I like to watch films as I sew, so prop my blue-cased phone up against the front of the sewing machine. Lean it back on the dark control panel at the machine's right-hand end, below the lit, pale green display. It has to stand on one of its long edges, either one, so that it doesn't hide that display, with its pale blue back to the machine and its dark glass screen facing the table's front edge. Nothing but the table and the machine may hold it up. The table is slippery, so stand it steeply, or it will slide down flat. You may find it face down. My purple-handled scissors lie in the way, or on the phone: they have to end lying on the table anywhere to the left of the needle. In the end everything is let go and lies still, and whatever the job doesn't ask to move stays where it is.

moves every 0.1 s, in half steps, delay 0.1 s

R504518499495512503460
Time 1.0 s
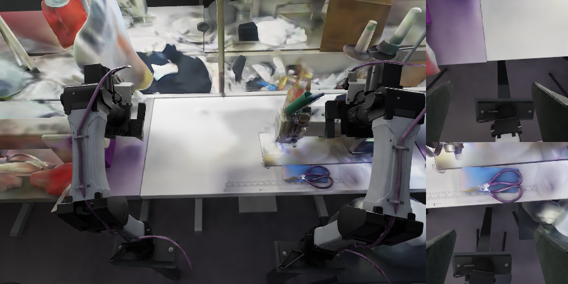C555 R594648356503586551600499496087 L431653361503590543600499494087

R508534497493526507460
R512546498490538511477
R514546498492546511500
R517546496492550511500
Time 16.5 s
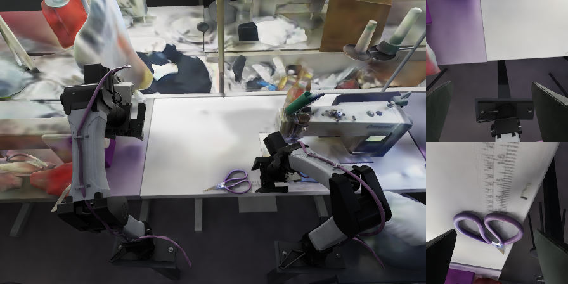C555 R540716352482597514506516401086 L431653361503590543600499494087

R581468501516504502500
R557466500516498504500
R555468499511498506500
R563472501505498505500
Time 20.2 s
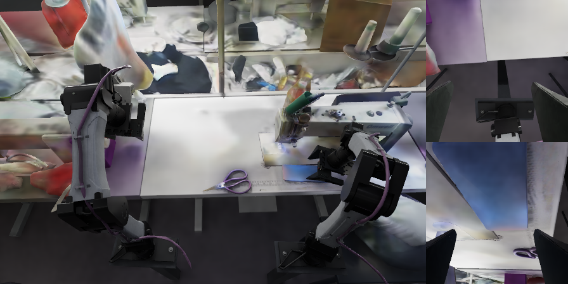C555 R592713362481598511474506404086 L431653361503590543600499494087

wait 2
R496518501498500502500
R494536501
R490550499494500503500
R487564490489500505500
R484564482485502506500
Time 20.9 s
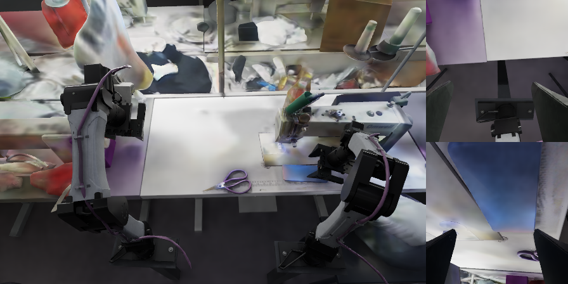C555 R593714364483597515474510404086 L431653361503590543600499494087

R483562479485500506500
R484558482487500506500
R484554482485500506500
R483546479485500506500
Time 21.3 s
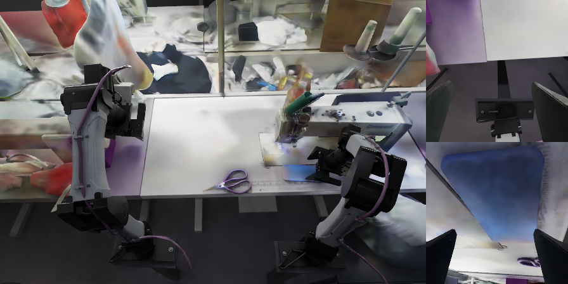C555 R593718364483597514474509404086 L431653361503590543600499494087

R485538480487500504500
R484534482489500505500
R484534482489500505500
R485536476489494505500
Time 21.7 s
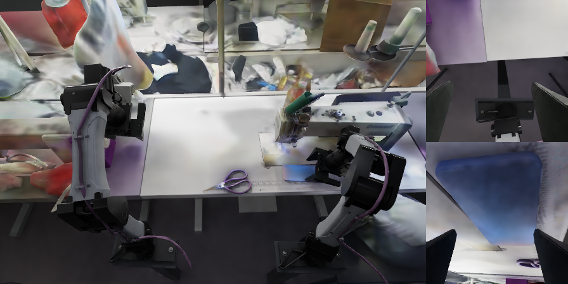C555 R593719364482598513474508404086 L431653361503590543600499494087

R488530470489488505500
R493516477494486501500
R497510477496482501500
R498510473494480501500
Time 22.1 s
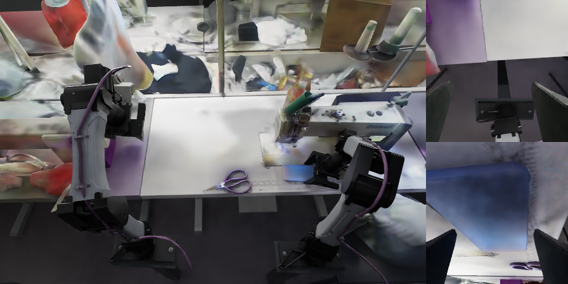C555 R592723361480598509478504403086 L431653361503590543600499494087

R500510474494480501500
R499510478494486501500
R499510482494490501500
R500510486494494501470
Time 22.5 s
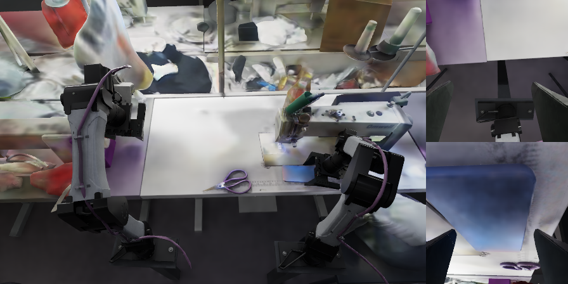C555 R591723360480598508485505401087 L431653361503590543600499494087

R500510486494496501470
R500510486494496501481
R502508486494498501481
R500508488494498501481
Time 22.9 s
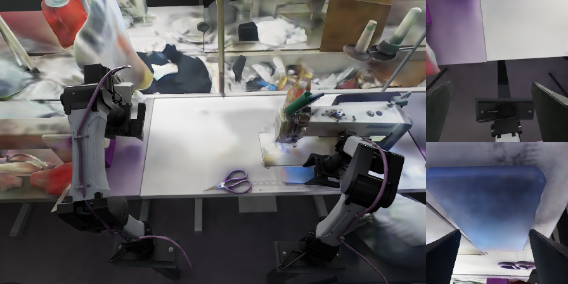C555 R591723360479598507486504401076 L431653361503590543600499494087

R500508488494498501490
R499508490
R501508490
R501508490
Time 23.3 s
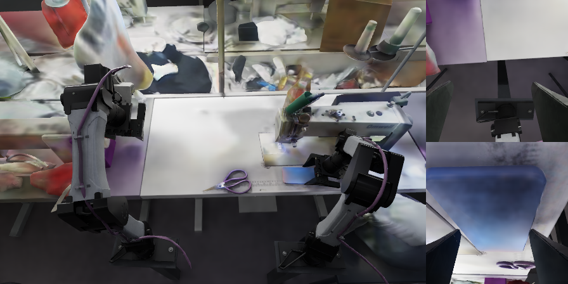C555 R591723360479597507488504401076 L431653361503590543600499494087

R499508492
R501508492
R501508492
R501508492
R501508492
R499508492
R499508492
R501508492
R501508492
R499504496498500498514
R496500499500498498512
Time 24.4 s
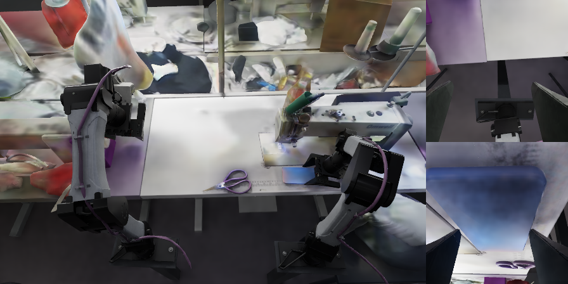C555 R591723359478597506488504401077 L431653361503590543600499494087

R496500499500498498510
R499490508
R501494508506500497500
R501498508
R501498508
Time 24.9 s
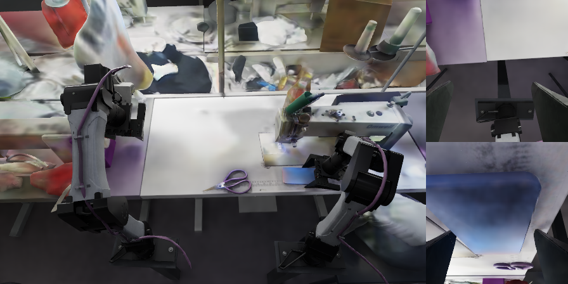C555 R591724358478597504488501401087 L431653361503590543600499494087

R501496508
R500496502504496499500
R499498496502490498500
R499498490500484498500
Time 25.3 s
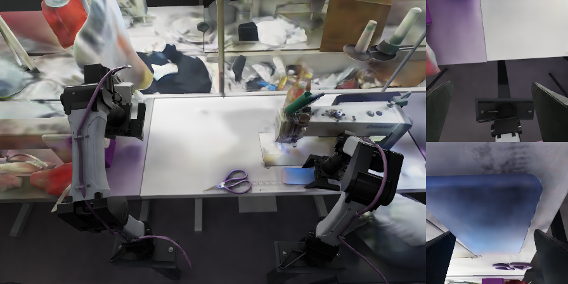C555 R591724358478597503489501401087 L431653361503590543600499494087

R501498492502486498500
R503498494502490498500
R502498498502494498500
hold
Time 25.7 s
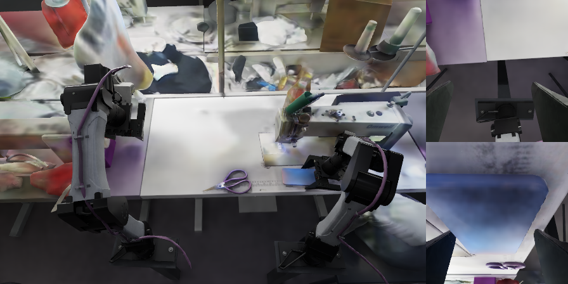C555 R590724357477597503494501400087 L431653361503590543600499494087

hold
hold
R504500501501498496470 L522508501510508503460
R504498503501500496470 L544516502519518507460
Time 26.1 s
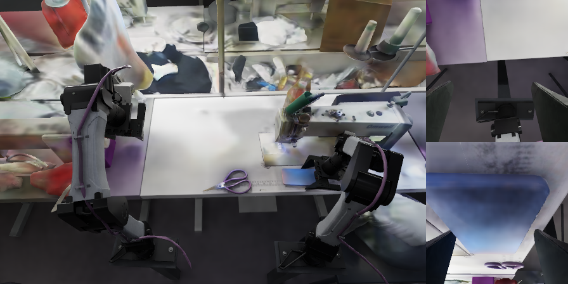C555 R590724357477597503495502400087 L431653361503590543600499494087

R503498505501500496482 L566520493525526510476
R505498507503502496482 L571518486531528512500
R505498507503502496482 L570520488531526512500
R503498505 L568524489530524514500
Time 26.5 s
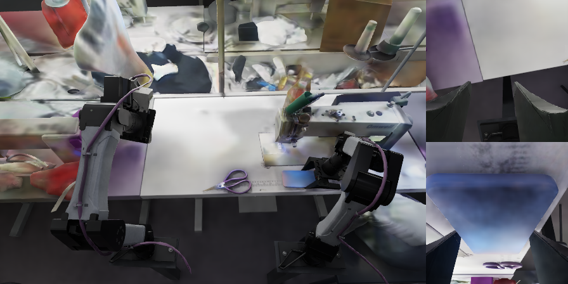C555 R590724356477597502496501400075 L443657363509582557597506477047

R504498503 L566528491528524514500
R503498505 L564528491528522514500
R502484500500500498490 L560528492530522514500
R501468496502498498490 L559526494532522517500
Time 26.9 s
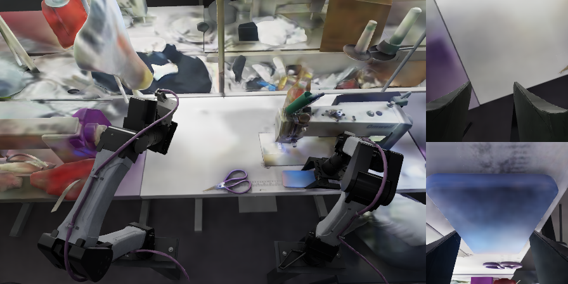C555 R590724356477597502496501400076 L458662363516571569591517461047

R501454496505494497490 L557528494532522519500
R501442496506492497490 L557528496532524519500
R495432507512490500490 L553528495531524521500
R491424519518486504490 L553526495533524521500
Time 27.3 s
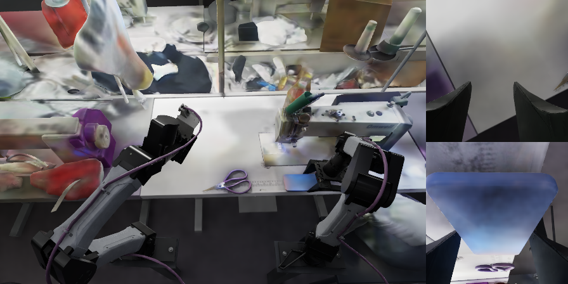C555 R591723352480598495498495400076 L470666363524559577583527452047

R486420526521484507490 L555526496535524521500
R484420528523480507490 L555528494535524523500
R480422526521480507490 L553530493533524523500
R481424524521478507490 L553528493535526523500
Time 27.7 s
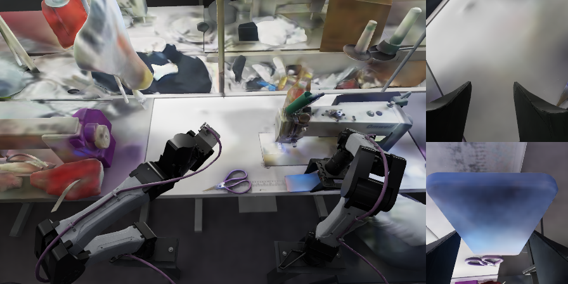C555 R591717349481598492504493400076 L483670362535545582573542446047

R481426524521478507490 L556532492535526525500
R479426523521478509490 L560540490532526529500
R479426521521478509490 L560544488532528529500
R479426521521478509490 L560542488532528529500
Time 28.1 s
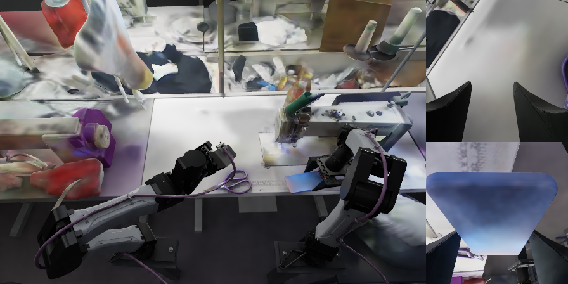C555 R589711348482598489516492402076 L498673361548529583560558445047

R477426519521476509490 L563542484534528529500
R477426519521476509490 L565544483534528529500
R479438521521484509490 L566546479534530529500
R483450524521490509490 L566546477534530529500
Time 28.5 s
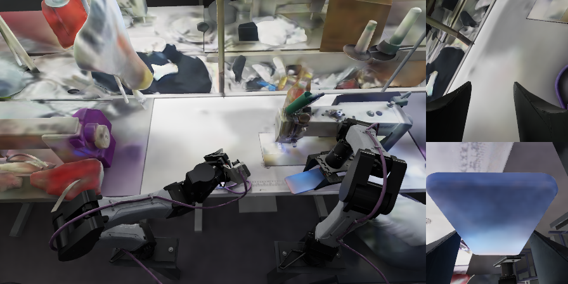C555 R588706347482598487527493404076 L510678359559516579547573450046

R485456524519496509490 L570544473536532529500
R485458522519498509490 L573546470536534529500
R485458524519498509490 L575546468536534529500
R485458524519498509490 L576546464537536527500
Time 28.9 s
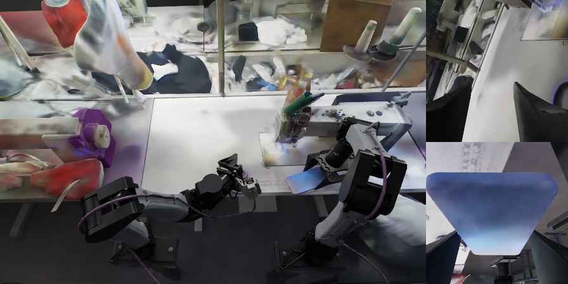C555 R588705347483598488530494405076 L522682356569507572533585459046

R483464522517500508490 L578542462537536525500
R484476514511500510490 L580538461537538525500
R487490506505500509490 L586532461539538522500
R491496505501500506490 L590518464540538518500
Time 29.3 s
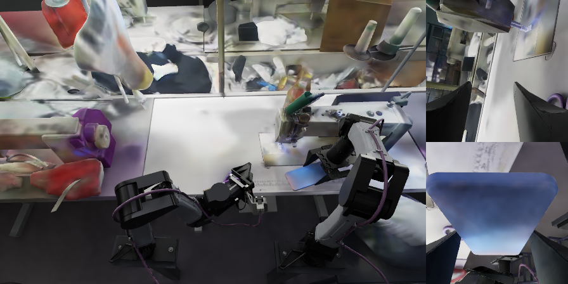C555 R587700349481598495530501405076 L533690351580505560516594470046

R495500503 L569508471531530512500
L560504472527526510500
L558500474525526506500
L560504474523524505500
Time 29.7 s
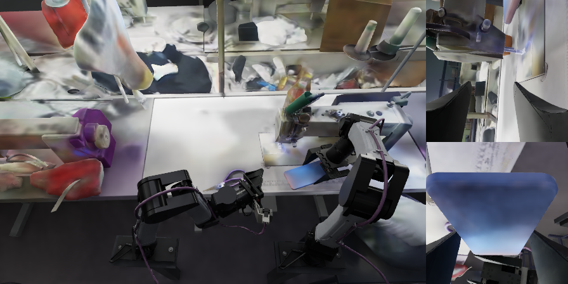C555 R586700350479598496530502405076 L543694347587504548506598482046

L547506478520520505500
L543500480518518504500
L537498483516516502500
L534498485514514502500
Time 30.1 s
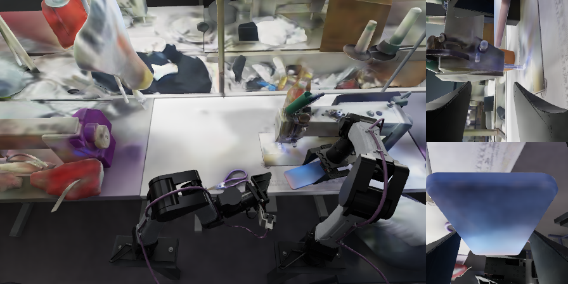C555 R586700350479598496530502405076 L549696345591503542501599489046

L532502484512514502500
L530500486512512502500
L530498486510512501500
L530498486510512499500
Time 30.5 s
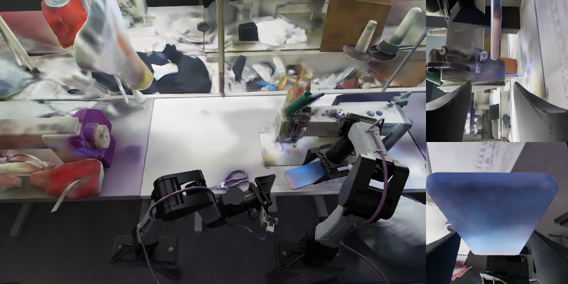C555 R586700350479598496530502405076 L552697344593503537499600495046

L526498487508510499500
L517500490506508501500
L513496492504506499500
L513494494504506499500
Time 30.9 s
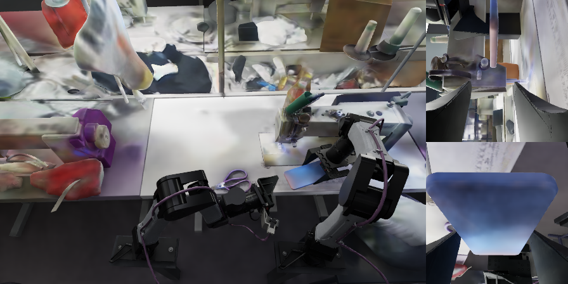C555 R586700350479598495530502405076 L554697343594503534498600498046

L513494494
L513494496
L508496497
L505500497
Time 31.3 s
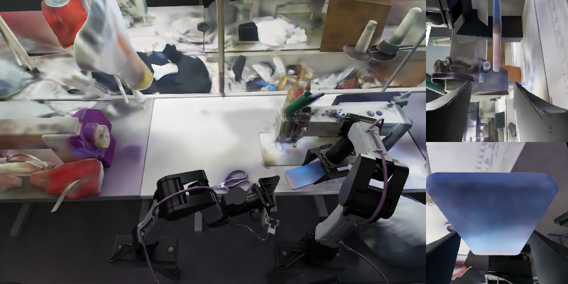C555 R586700350479598495530502405076 L555697342595502532498600499046

hold
hold
hold
hold
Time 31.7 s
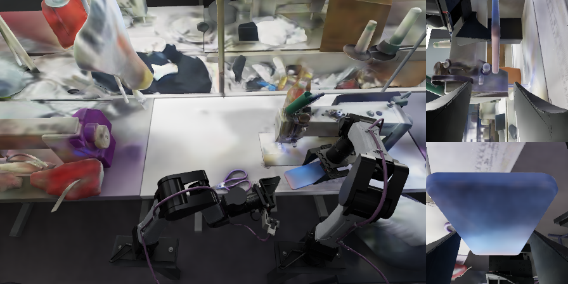C555 R586700350479598495530502405076 L556697342595502532498600499046

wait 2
L519500507500498500486
L539502513500498500486
L556506520500498500492
L559510522
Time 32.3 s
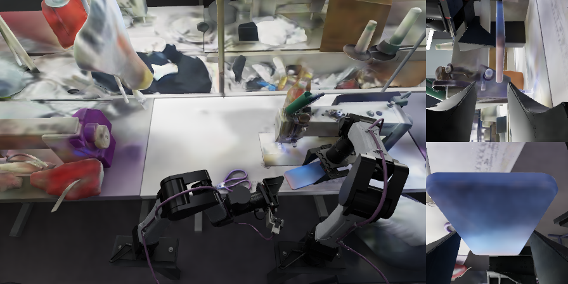C555 R586700350479598495530502405076 L561696343595501531499600500033

L558510522
L552508521
L532506517
L512508512
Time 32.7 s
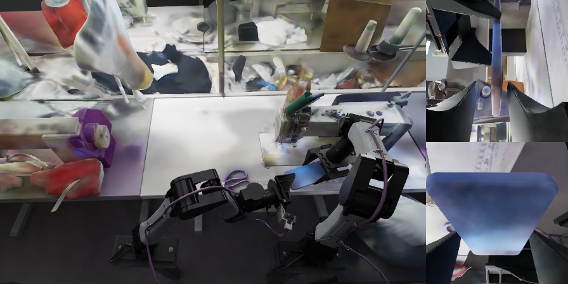C555 R586700350479598495530502405076 L571697346595500531500600500033

L499508506
L497510506497496504468
L497510506497496504468
L497506506498498502486
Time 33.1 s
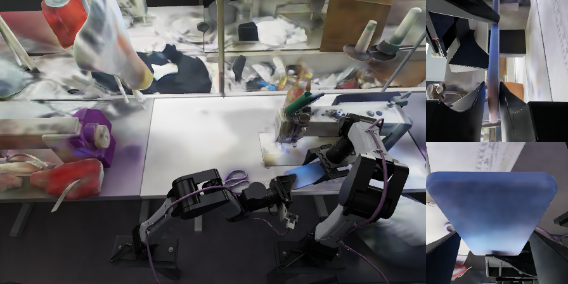C555 R586700350479598495530502405076 L572697347595501531499600500015

L497500504500498500493
L497500504500498500493
L497500504500498500493
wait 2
R500500500500500500514
R500500500500500500513
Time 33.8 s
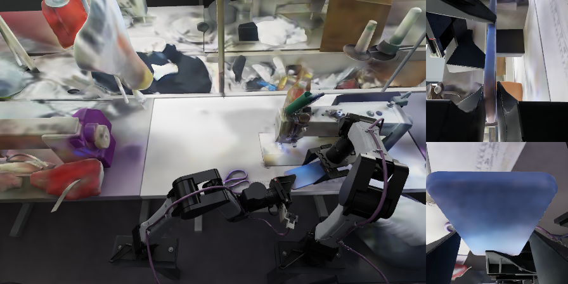C555 R586700350479598495530502405076 L572698347595502531498600500009

R500500498500500500510
L500478500501500494493
L502464500503500490493
L502464500503500490493
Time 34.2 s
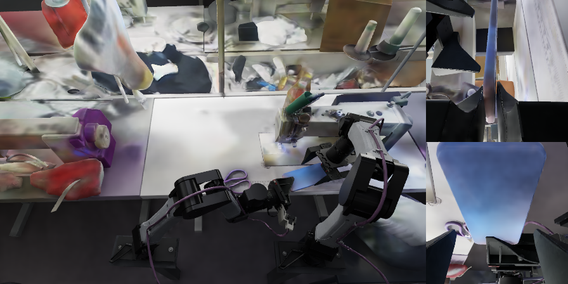C555 R586700350479598495530502405086 L572703347595507532494600498009

L502466500503500492493
L500472500501500494493
R500488498502500488500 L500474500
R500476498505500478500 L500474500
